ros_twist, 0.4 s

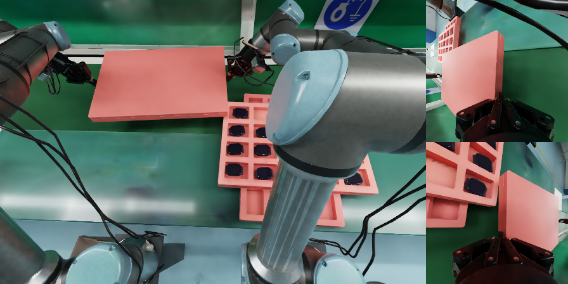R 667 -26 119, -4 57 -82, -6 82 57, 0. L 627 512 120, 4 -57 -82, -8 82 -57, 0. Camera 77 -3 754, 43 4 -90, 4 -100 -3

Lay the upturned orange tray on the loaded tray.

right_twist: {linear: {x: -0.028, y: -0.051, z: 0.000}, angular: {x: 0.00, y: 0.00, z: -0.01}}
right_gripper: {position: 0.000}
left_twist: {linear: {x: -0.023, y: -0.053, z: -0.002}, angular: {x: 0.02, y: 0.00, z: -0.02}}
left_gripper: {position: 0.000}
